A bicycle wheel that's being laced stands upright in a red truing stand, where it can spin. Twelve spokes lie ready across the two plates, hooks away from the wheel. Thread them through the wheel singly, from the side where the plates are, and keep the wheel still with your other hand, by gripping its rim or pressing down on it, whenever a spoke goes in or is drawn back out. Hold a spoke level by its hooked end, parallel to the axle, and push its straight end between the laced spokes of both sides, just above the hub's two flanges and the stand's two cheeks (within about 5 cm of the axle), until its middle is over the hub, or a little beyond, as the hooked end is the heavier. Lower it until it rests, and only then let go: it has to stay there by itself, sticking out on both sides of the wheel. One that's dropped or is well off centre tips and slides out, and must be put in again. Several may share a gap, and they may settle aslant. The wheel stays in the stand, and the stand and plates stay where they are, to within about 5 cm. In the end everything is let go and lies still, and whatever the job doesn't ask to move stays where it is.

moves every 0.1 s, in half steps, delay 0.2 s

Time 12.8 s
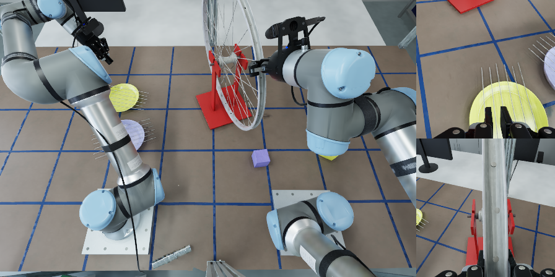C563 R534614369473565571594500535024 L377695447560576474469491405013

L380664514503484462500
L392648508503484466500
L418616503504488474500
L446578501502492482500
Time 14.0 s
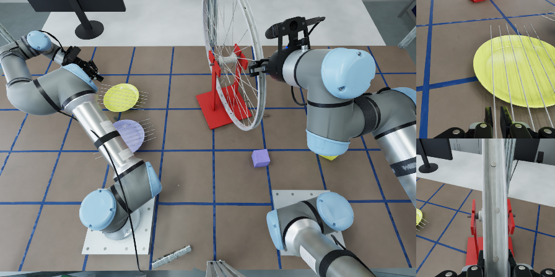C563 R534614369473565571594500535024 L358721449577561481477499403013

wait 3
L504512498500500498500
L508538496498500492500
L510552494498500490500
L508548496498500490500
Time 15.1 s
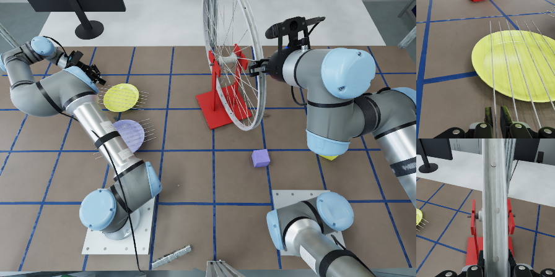C563 R534614370473565571594500535024 L359728448579558480476499403013

hold
hold
hold
L500500500500500500487
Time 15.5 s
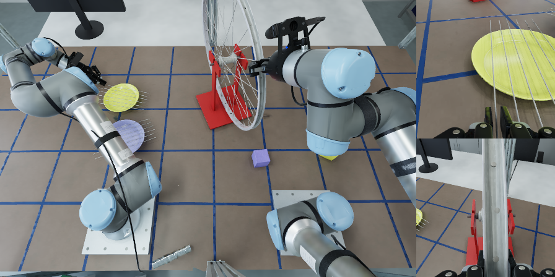C563 R534614370473565571594500535024 L359728448580557480476500403013

L500500500500500500487
L500500500500500502487
hold
L500500500498500502495
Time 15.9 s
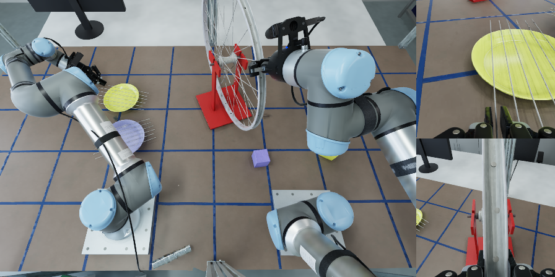C563 R534614370473565571594500535024 L359728448580557481477500403005

hold
hold
L500496500
L502496500
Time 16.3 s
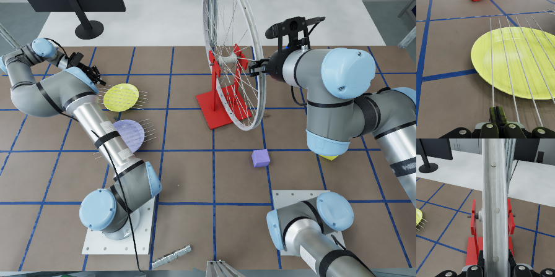C563 R534614370473565571594500535024 L359729448579557480477499403004

L502496500
hold
hold
L502494500
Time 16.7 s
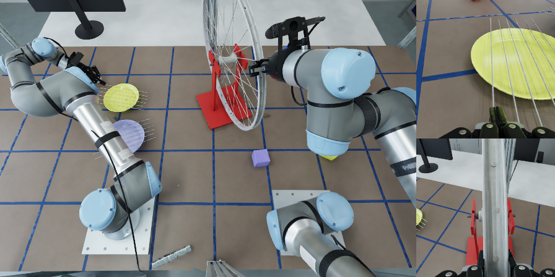C563 R534614370473565571594500535024 L359728448579558480477499403004

L508474500500496500496
L516442498500492500496
L526404496500488502496
L540366491500482504496
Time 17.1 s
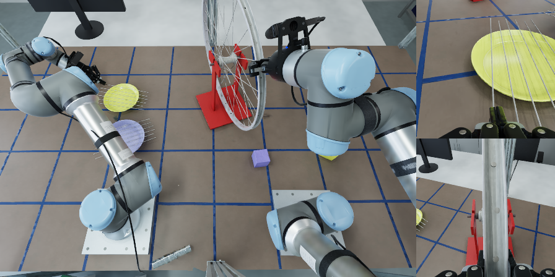C563 R534614370473565571594500535024 L360725448579558481478499403004

L556330481500478506496
L574302469500472508496
L593282453500468508496
L615270434500466508496
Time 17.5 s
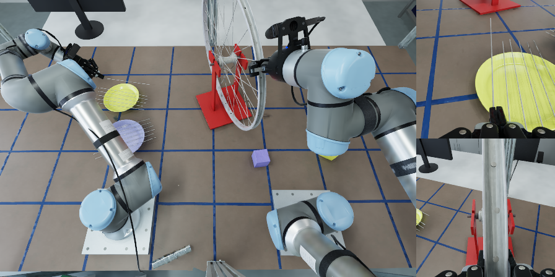C563 R534614370473565571594500535024 L365709447579559487485498401004

L593324443500472504496
L609324428500472504496
L625328410500470502496
L646324390500466502496
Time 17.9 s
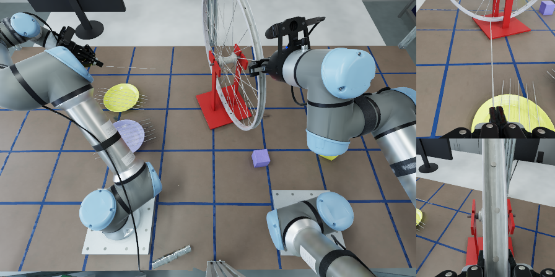C563 R534614370473565571594500535024 L377683440579562497498498400004

L621364408500474502496
L632372392502472500496
L642386380502472498496
L658392364502468498496
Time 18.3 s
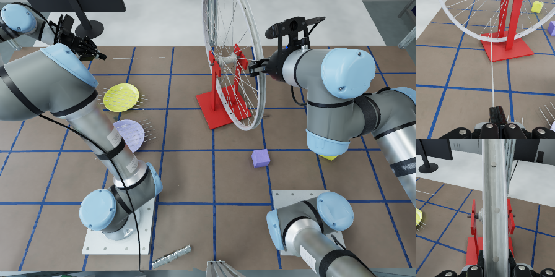C563 R534614370473565571594500535024 L392664429578562507510498401004

L668406353502468496496
L668426351502468496496
L658448358502472494496
L642468370502474494496
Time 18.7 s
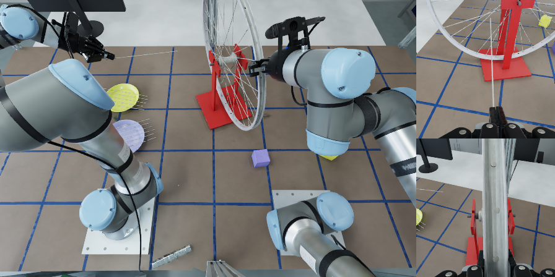C563 R534614370473565571594500535024 L411650412577562517523499403004

L622484386502478494496
L599496409502482496496
L571502435502488496496
L543504459500492498496
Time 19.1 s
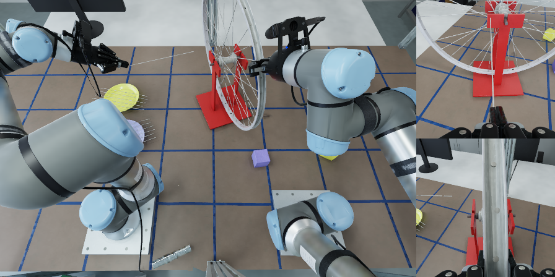C563 R534614370473565571594500535024 L429646396576560526534499406004

L524504478
L512502490
L506502496
hold
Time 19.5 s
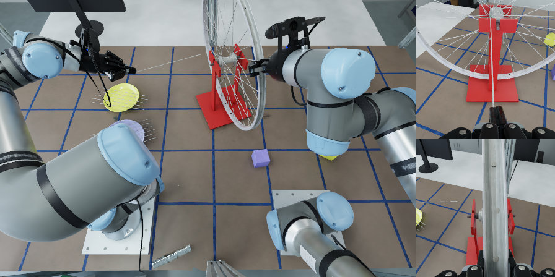C563 R534614370473565571594500535024 L433646392576559528536499407004

hold
hold
hold
hold
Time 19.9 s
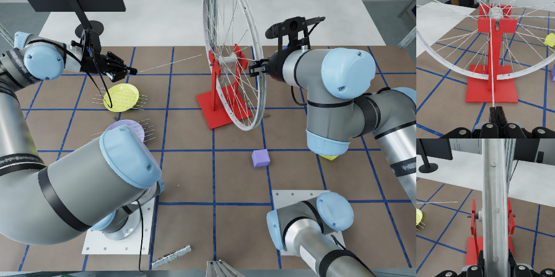C563 R534614370473565571594500535024 L434646392575559529536499407004

L508502506
L520502512
L530504516500500502496
L536504517
L540504519500498502496
L542504521
L538504517
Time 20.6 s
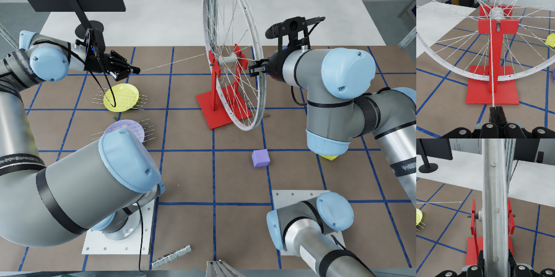C563 R534614370473565571594500535024 L437647394575560529536499407004

L538502517
L540502517
L542502517
L544502517
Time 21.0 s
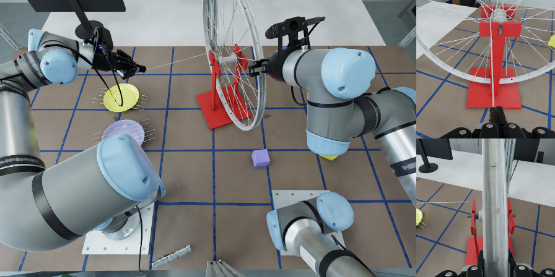C563 R534614370473565571594500535024 L443647396575560529537499407004

L546502517500500502496
L546500517
L542500515
L542500515
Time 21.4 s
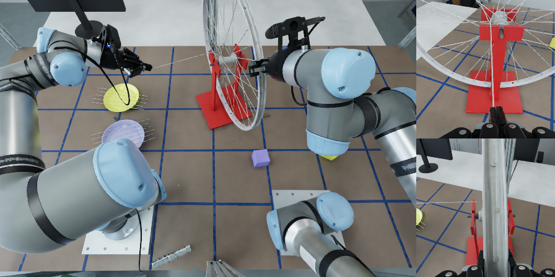C563 R534614370473565571594500535024 L448647398574560529537500407004

L542500515
L542500517
L544500517
L544502517
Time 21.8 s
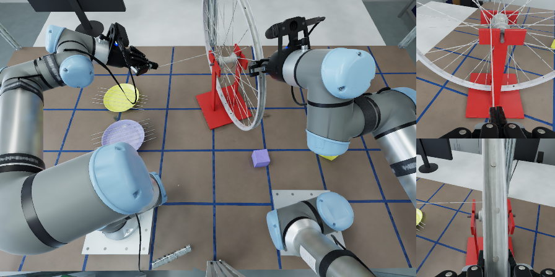C563 R534614370473565571594500535024 L453647400574561529537500407004

L546502517
L542502517
L542502517
L542500517
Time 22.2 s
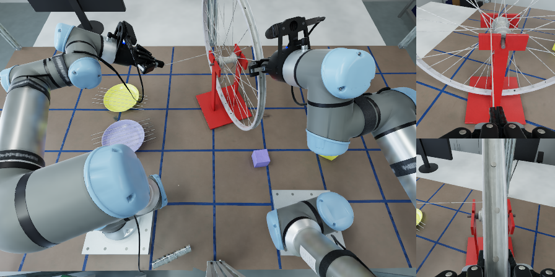C563 R534614370473565571594500535024 L458647402574561529537500407004

L544500517
L544500517
L546500517
L546500517
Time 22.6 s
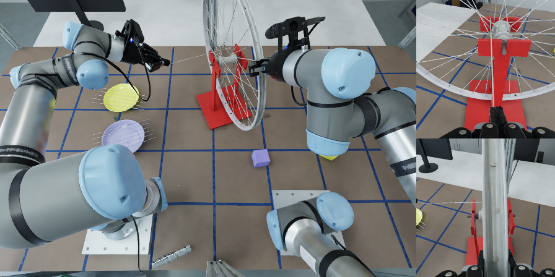C563 R534614370473565571594500535024 L464647404574560529537500407004

L540500517
L540500517
L540500517
L542498517
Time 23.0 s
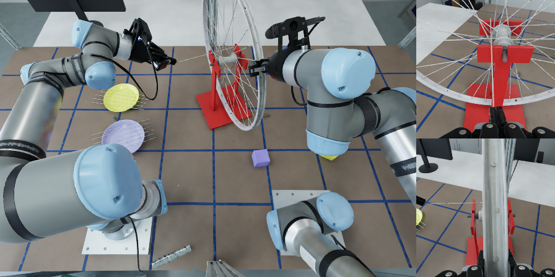C563 R534614370473565571594500535024 L469648406574560529537499407004

L544498519
L546498519
L546498519
L542500517
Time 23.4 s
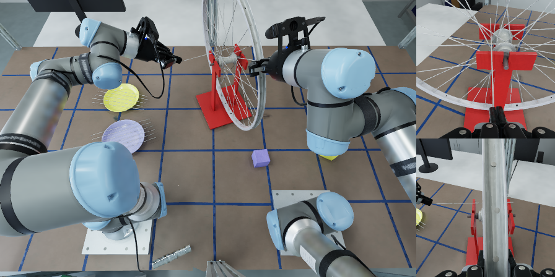C563 R534614370473565571594500535024 L474648408574560529537499407004

L540500517
L540500517
L538498517
L536498517
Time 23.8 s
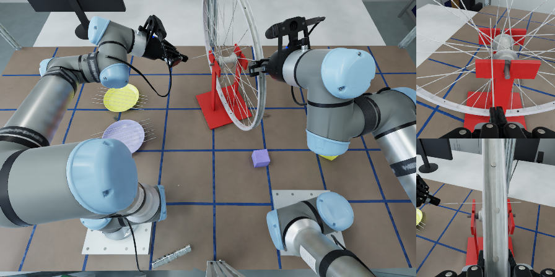C563 R534614370473565571594500535024 L479648410574560529537499407004

L534498515
L532498514
L528498514
L526498512
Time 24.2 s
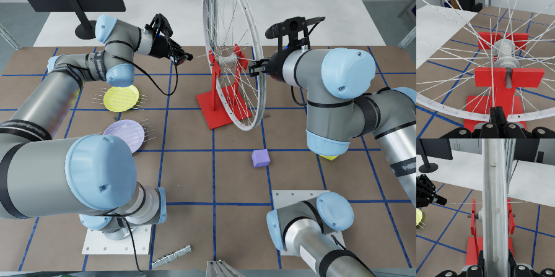C563 R534614370473565571594500535024 L484648412574560529537499407004

L522500512
L520500510
L518500510
L516500508
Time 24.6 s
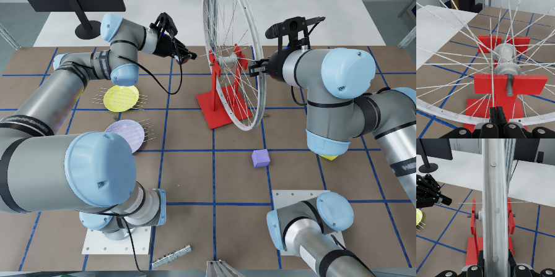C563 R534614370473565571594500535024 L487648413574560529537499407004

L514500506
L514502506
L512502506
L510502506
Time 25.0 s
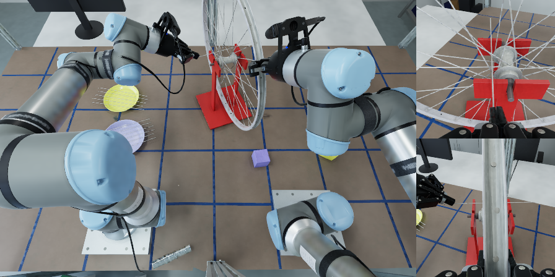C563 R534614370473565571594500535024 L489648414574560529537499407004

L510502504
L508502504
L508502504
L508502504
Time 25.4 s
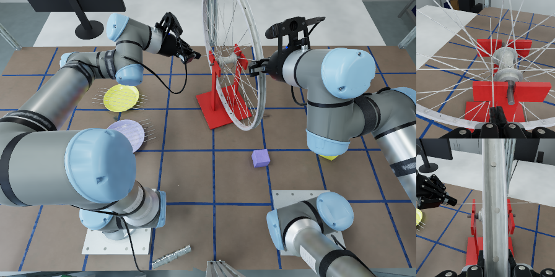C563 R534614370473565571594500535024 L490648414574560529537499407004

L506502504
L506500504
L504502504
L502504502
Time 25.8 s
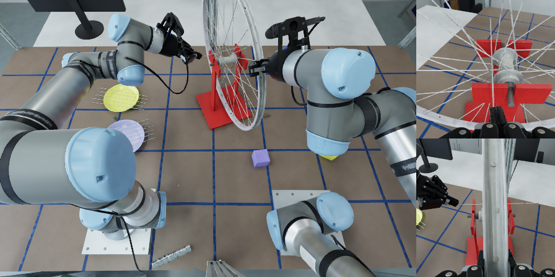C563 R534614370473565571594500535024 L491649414574560529537499407004

L502506502
L500506502500500502496
L500508502
L500508502
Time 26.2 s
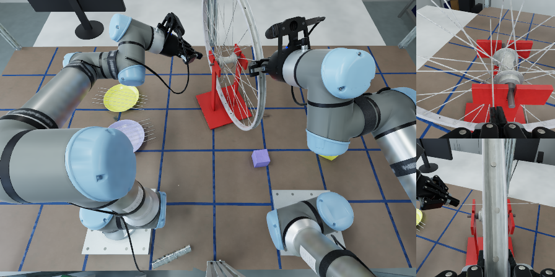C563 R534614370473565571594500535024 L491649415574560529537500407004

L500506502
L500504500
hold
hold
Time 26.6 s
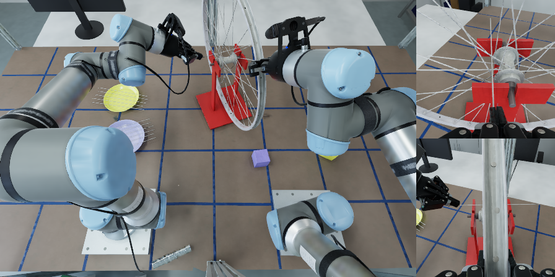C563 R534614370473565571594500535024 L492649415574561529537500407004

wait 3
L500502500498500502514
L500502500498500502509
L500490500498500500509
L500476502500500500509
L500460502
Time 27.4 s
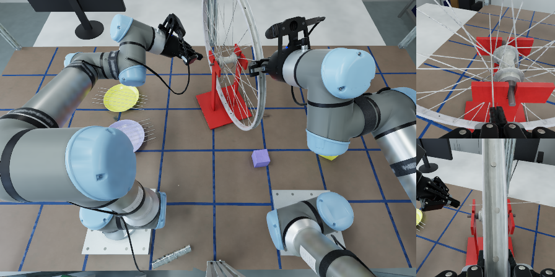C563 R534614370473565571594500535024 L491650415573562529537499407012

L500450502
L500448502
L500460502
L500470502
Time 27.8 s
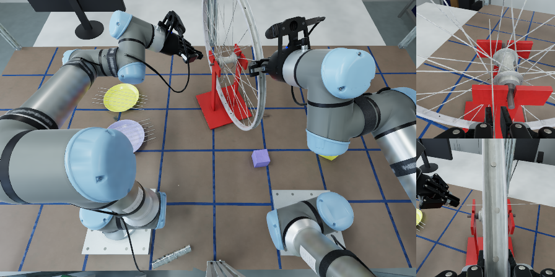C563 R534614370473565571594500535024 L492646415573562528537499407013

L500480500
L500486500
L500488500
L500490500
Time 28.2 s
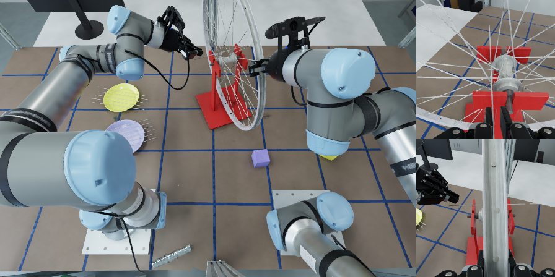C563 R534614370473565571594500535024 L492644415573562529537499407013

L500492502
L500494502
hold
hold
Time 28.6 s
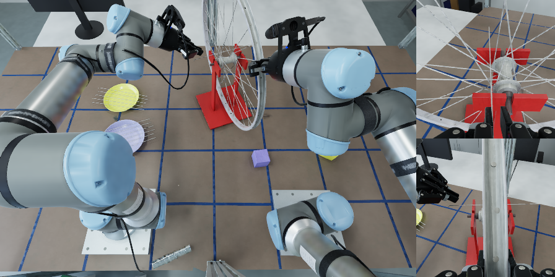C563 R534614370473565571594500535024 L492643415573561529537500407013

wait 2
L496504504
L486510516500500504500
L469518536498502506500
L447532561498504510500
L423546587496506514500
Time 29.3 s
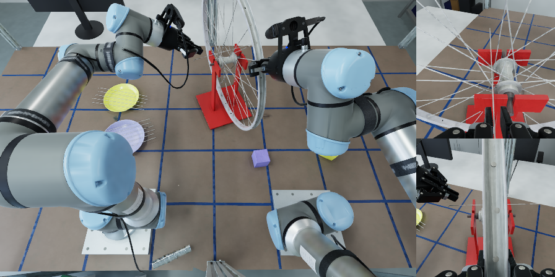C563 R534614370473565571594500535024 L490643417573562529537500407013

L398562608496508516500
L372576624494512518500
L346592634494516520500
L322606639492518520500
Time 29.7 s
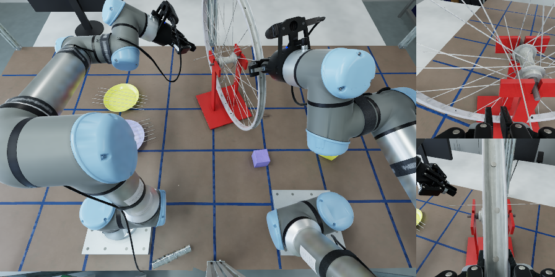C563 R534614370473565571594500535024 L481648427570566527534501406013

L298620637490522518500
L340596602492518512500
L325604595490520510500
L309614587490524508500
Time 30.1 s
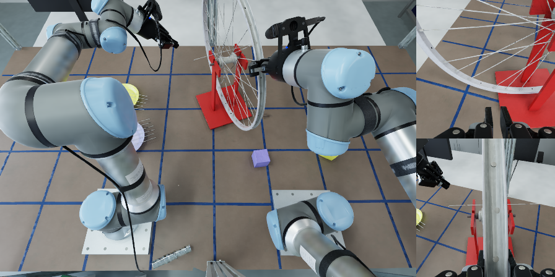C563 R534614370473565571594500535024 L460660444566572519527501404013

L279632581488528506500
L321608561490524504500
L307618549490526500500
L294624535492528496500
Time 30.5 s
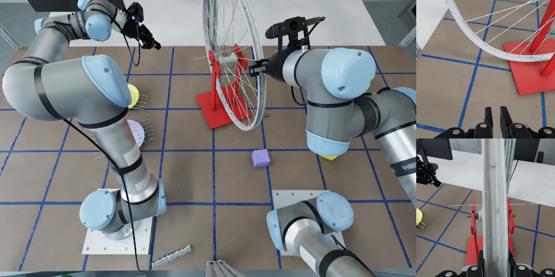C563 R534614370473565571594500535024 L437674454565575510517498402013

L274638523492530490500
L318612513494524490500
L312616499494526486500
L312618483496528484500
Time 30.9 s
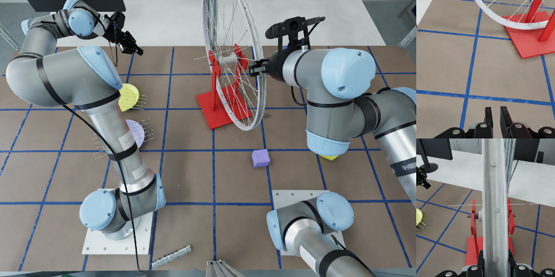C563 R534614370473565571594500535024 L410689459567574499505495400013

L300624469496530478500
L297628455498530474500
L303624443500528472500
L319616435502526470500
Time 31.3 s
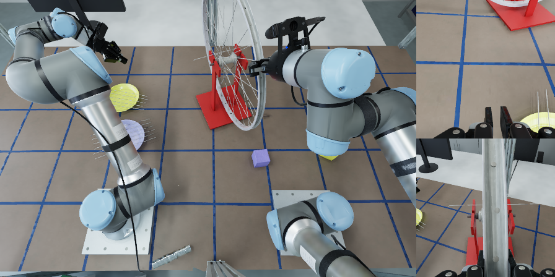C563 R534614370473565571594500535024 L386703456572568490492493401013

L339604432504522470500
L363592434504518472500
L387576438506514474500
L413562447504512478500
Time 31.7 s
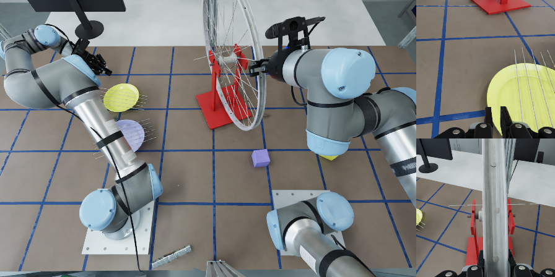C563 R534614370473565571594500535024 L368715450578561484483496402013

L439544459504508484500
L462530473502506490500
L480518484500504494500
L490512490
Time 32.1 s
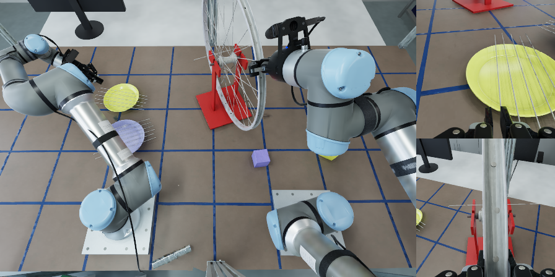C563 R534614370473565571594500535024 L358721444582554482478500402013

L496508494
L500506496
L500506498
L500504498
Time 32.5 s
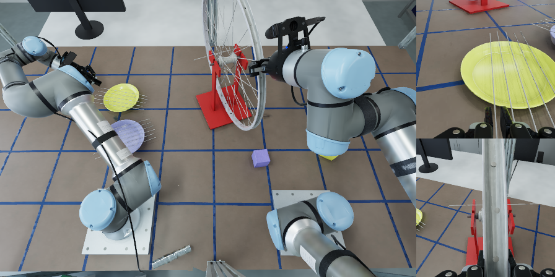C563 R534614370473565571594500535024 L356722443582553481477500403013

hold
hold
hold
hold
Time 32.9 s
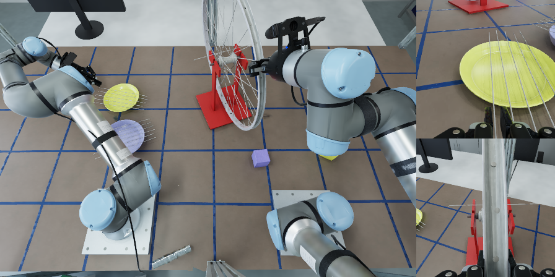C563 R534614370473565571594500535024 L356723443582553480477499403013

hold
L500510500
L500528500
L500538500
L502534500
L502526500
L502516500
L502508500
